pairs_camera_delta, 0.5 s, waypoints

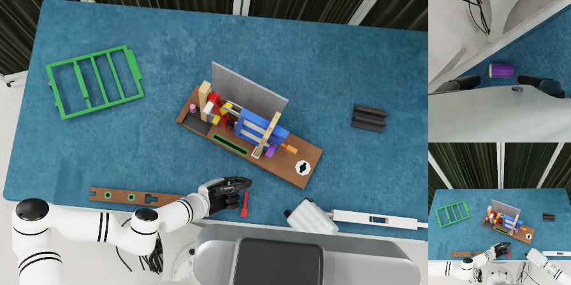R 231 207 1055, 6 14 99, -77 -62 14, 45, tips -9 69 134, -8 134 140, -15 90 84, -33 89 79, -52 94 76. L 90 103 999, 95 -26 -14, 12 -10 99, 24, tips -7 69 135, -5 117 141, 6 84 87, 23 85 82, 42 91 79. Camera 1118, 0 -21 -98

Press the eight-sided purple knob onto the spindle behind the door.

R: position x=+0 y=+0 z=+0 grip=+6 thumb thumb_x=+0 thumb_y=+0 thumb_z=+0 index index_x=+0 index_y=+0 index_z=+0 middle middle_x=+0 middle_y=+0 middle_z=+0 ring ring_x=+0 ring_y=+0 ring_z=+0 | L: position x=+23 y=-38 z=-7 rotation rx=-18.9 ry=-4.4 rz=-20.2 grip=+7 index index_x=+0 index_y=+0 index_z=+0
